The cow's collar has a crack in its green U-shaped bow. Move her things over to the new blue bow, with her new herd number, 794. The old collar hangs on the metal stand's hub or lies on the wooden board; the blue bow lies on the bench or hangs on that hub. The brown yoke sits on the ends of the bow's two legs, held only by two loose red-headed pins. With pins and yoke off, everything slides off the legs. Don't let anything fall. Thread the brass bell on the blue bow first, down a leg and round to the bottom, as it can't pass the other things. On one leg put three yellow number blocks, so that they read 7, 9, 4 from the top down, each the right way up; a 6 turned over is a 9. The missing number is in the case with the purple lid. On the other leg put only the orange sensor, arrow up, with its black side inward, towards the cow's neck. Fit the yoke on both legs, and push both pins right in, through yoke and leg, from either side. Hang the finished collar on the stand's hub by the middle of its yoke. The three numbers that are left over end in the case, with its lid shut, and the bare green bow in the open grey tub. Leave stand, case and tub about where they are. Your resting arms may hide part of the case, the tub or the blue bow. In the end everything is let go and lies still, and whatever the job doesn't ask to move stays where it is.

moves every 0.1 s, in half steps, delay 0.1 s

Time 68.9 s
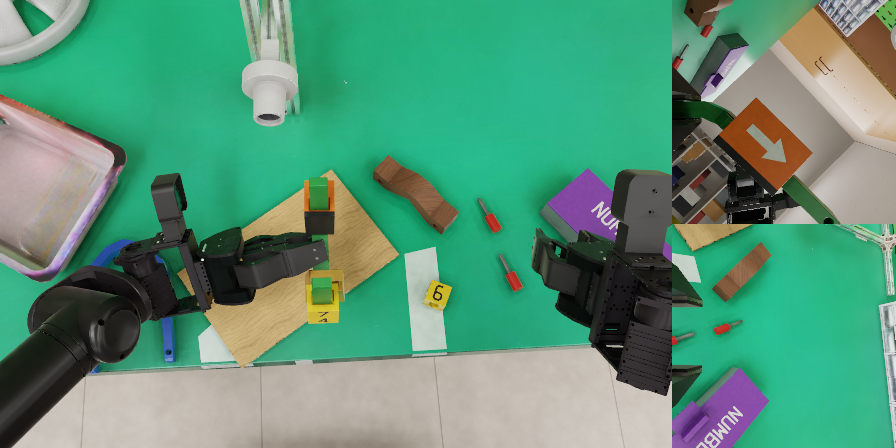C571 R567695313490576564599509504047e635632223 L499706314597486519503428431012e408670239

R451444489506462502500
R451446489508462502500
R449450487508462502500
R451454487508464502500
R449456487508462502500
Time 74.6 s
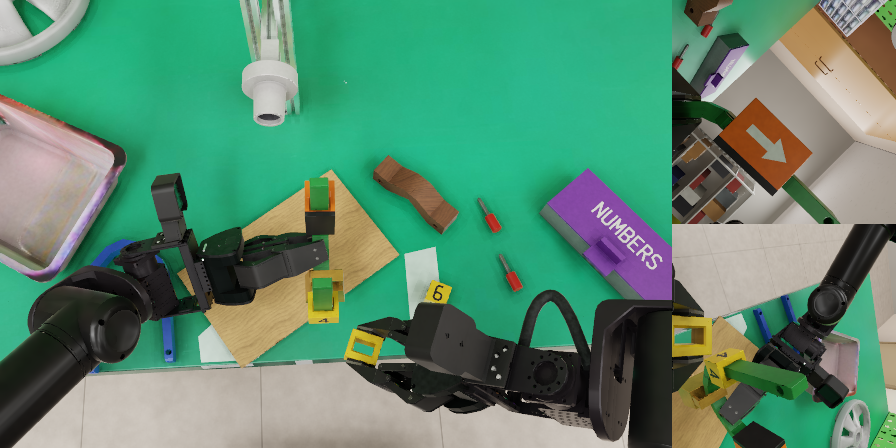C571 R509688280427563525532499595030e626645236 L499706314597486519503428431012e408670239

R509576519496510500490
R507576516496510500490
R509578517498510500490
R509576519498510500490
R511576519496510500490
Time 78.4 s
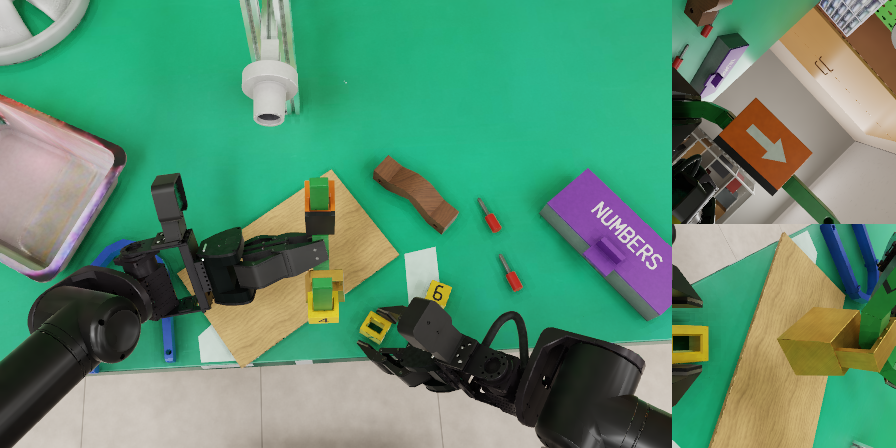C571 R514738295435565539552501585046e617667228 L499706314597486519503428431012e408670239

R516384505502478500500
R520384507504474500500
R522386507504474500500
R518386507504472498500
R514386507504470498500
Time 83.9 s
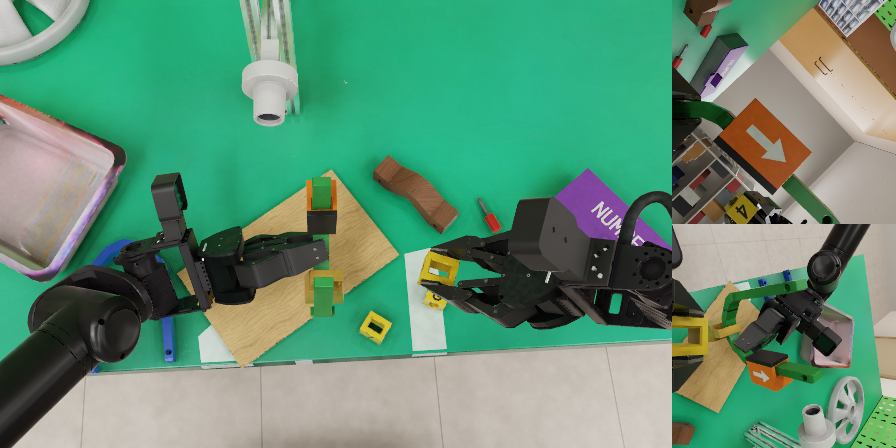C571 R528677298426563524530499595030e630642229 L499705315597486519503428431012e408670239

R532580496496510498490
R534580496496508500490
R532580496496508500490
R532582496496510498490
R532580496496510498490
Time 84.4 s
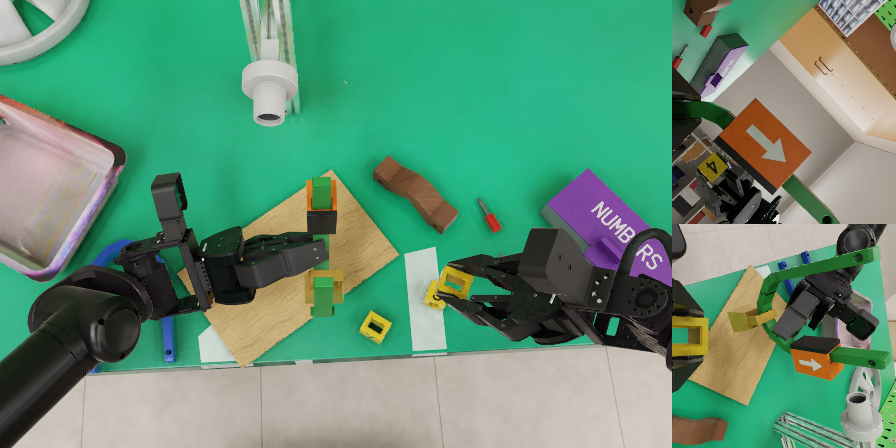C571 R534694299428562530537499593030e633642222 L499705315597486519503428431012e408670239

R532578496496510498490
R532578496496510498490
R532578496496510500490
R532578498498508500490
R530578496498508500490
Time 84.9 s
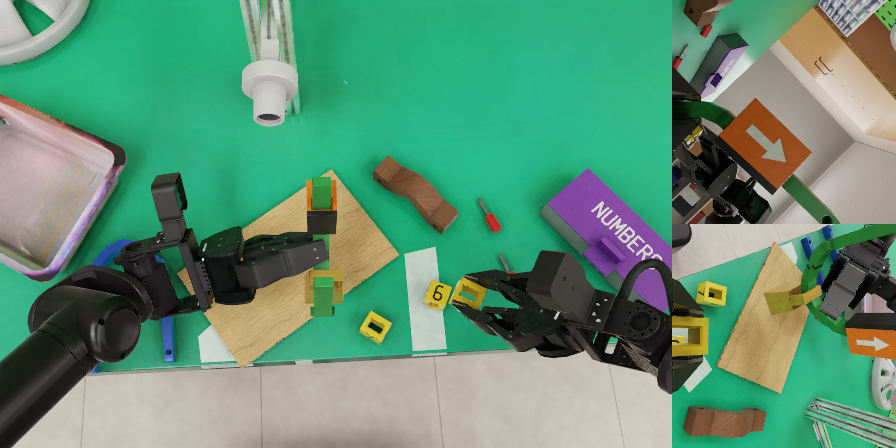C571 R542712300431563536545498589030e633645218 L499705315597486519503428431012e408670239

R528578496496510500490
R526578495496510500490
R522572497498508500490
R516564495498506500490
R512554495
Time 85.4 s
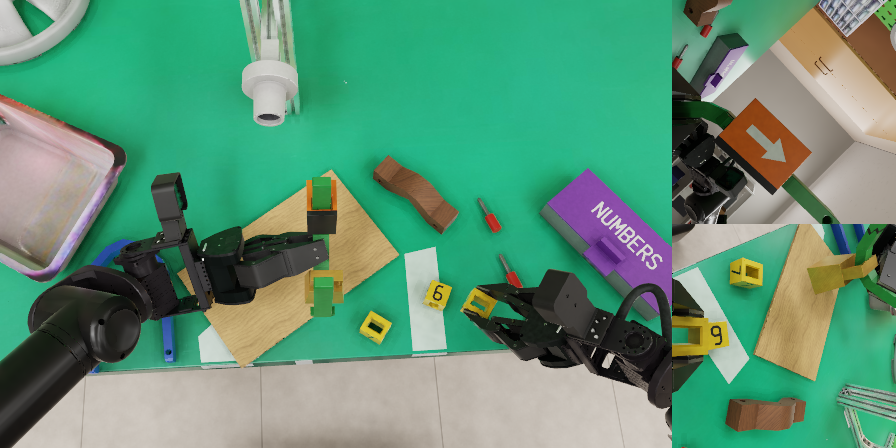C571 R548729301433563541551499586030e631651216 L499705315597486519503428431012e408670239

R508540494
R504534496
R500528496e490524491
R498526496e490522491
R500522496
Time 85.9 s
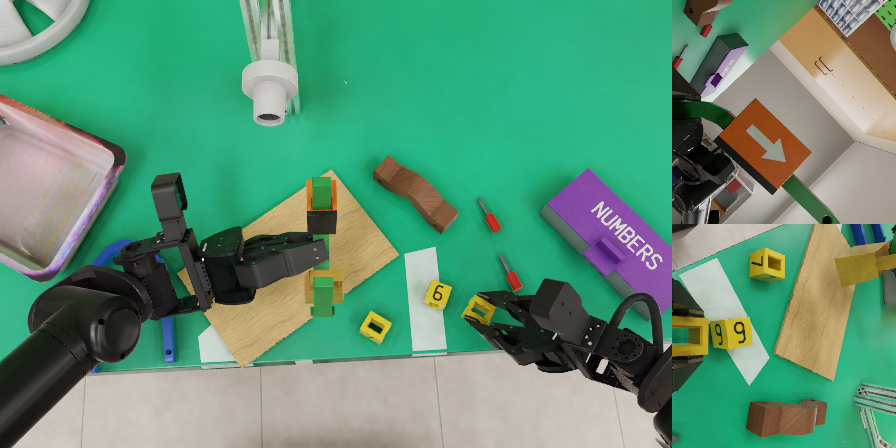C571 R550737301434563541552499586030e629656216 L499705315597486519503428431012e408670239

R500518496
R498518496
R498518496
R500518496
R500512496
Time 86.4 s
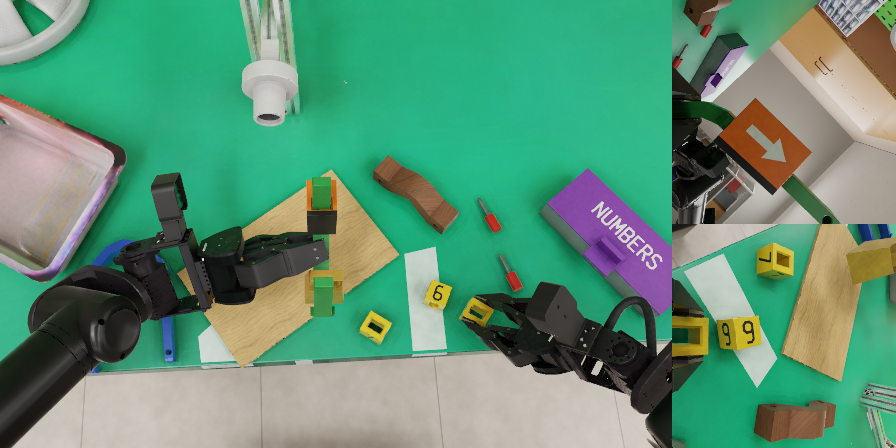C571 R550741301434563541552499585030e627659215 L499705315597486519503428431012e408670239

R498506496
R498502496
R500502496
R500502496
R500502496
R500502496
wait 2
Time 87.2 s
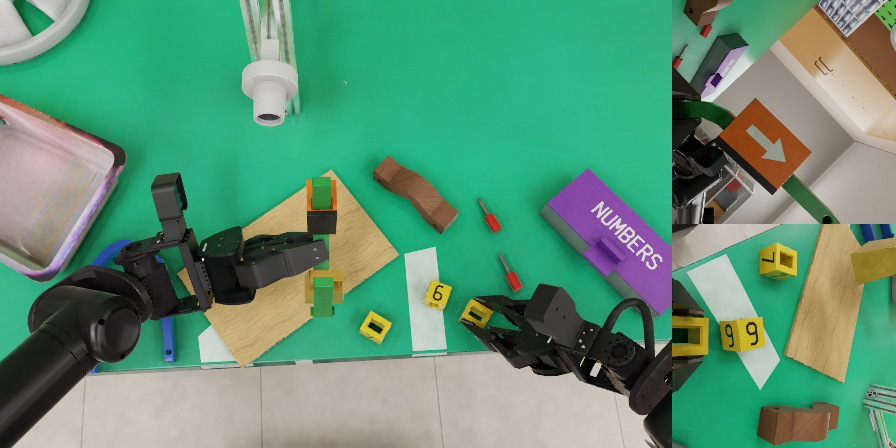C571 R550742301434563541552499585030e627659215 L499705315597486519503428431012e408670239

hold
hold
R500500500500502500518
R500500500500502500518
R500500500500500500515
R500500502500500500505
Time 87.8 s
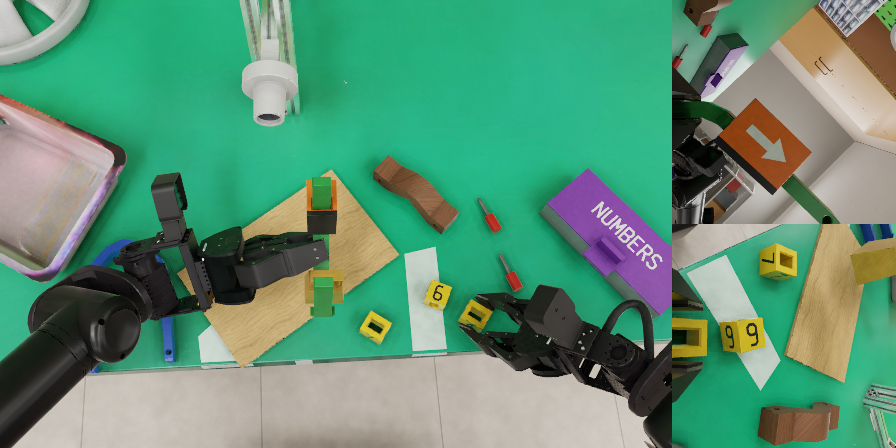C571 R550742301434563541552499585044e627659215 L499705315597486519503428431012e408670239

R500500502
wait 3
R500456504
R498412506500498500500
R497386526502484500508
R494390538502474500508
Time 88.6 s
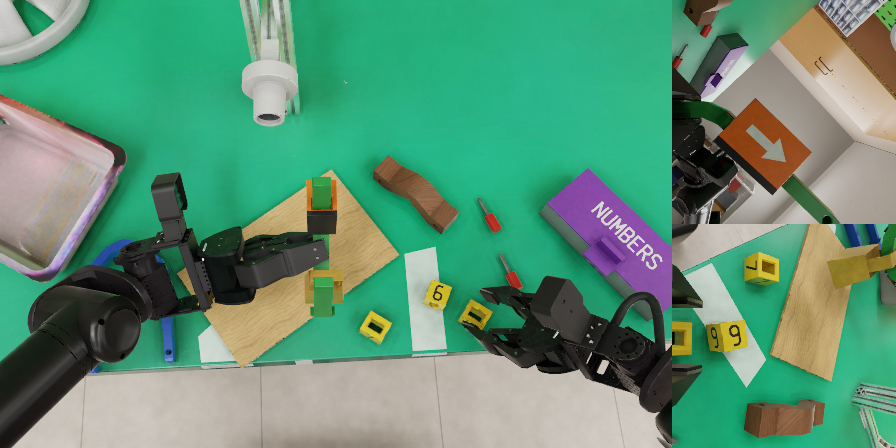C571 R549732301433563538550501586047e630654216 L499705315597486519503428431012e408670239

R491390552504472500513
R487390555504470500509
R475394557504470500506
R461396556504472502500
R439402551504474504500
